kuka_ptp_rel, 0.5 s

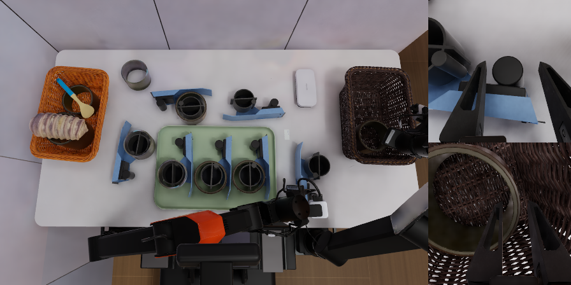R joints -33 108 -82 46 5 -10, 308 -516 69, 26 -11 -96, -39 -92 0, 19. L joints -78 139 -102 -5 2 13, 137 -280 52, 17 -81 -56, -98 -10 -16, 45. Camera 145 4 847, 20 1 -98, 1 -100 -1

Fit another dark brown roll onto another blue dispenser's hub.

R: PTP_REL {A1 0.00, A2 0.10, A3 0.00, A4 0.00, A5 -0.21, A6 0.00}
R: GRIP(0.0)
L: PTP_REL {A1 0.11, A2 -0.06, A3 0.49, A4 -0.76, A5 0.06, A6 0.05}
L: GRIP(0.0)
